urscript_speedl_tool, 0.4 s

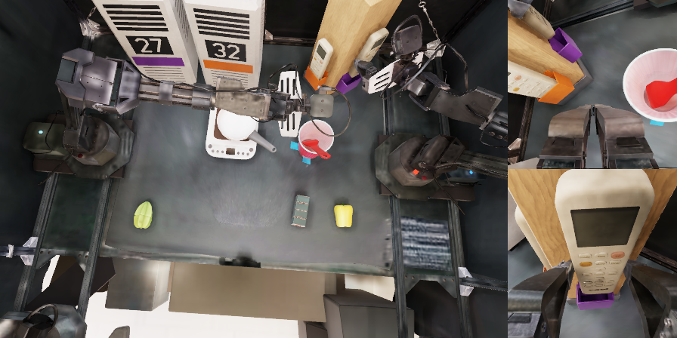R 294 651 472, -43 46 78, 88 2 47, 45. L 138 702 367, 55 73 39, 2 46 -89, 0. Camera 873, 1 97 26, 100 -1 0

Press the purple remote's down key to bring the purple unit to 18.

speedl(in_tool([-0.004, -0.005, -0.002, 0.02, 0.00, 0.00]), a=5) # right
rq_move(255) # right
speedl(in_tool([-0.010, 0.069, -0.065, -0.17, -0.25, 0.65]), a=5) # left
rq_move(255) # left
